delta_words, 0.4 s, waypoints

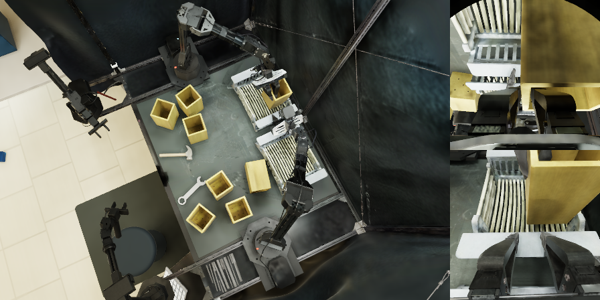R 245 1327 505, -36 54 76, 90 -2 44, 30. L 220 1261 560, 26 81 -53, 89 1 45, 7. Camera 1426, 0 97 24, 100 0 0

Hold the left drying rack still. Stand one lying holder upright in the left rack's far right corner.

R left 6 down 12 near 4 tipnear 1 ccw 1 close 1 L left 1 down 12 away 2 tipaway 0 close 7
